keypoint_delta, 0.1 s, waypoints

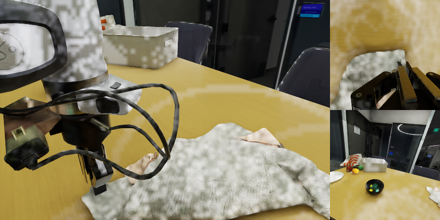R -133 311 299, -2 100 -1, -54 0 84, 9. Camera 338, -1 47 89, 100 3 0

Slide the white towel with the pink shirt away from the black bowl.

R509493488499500510509500495
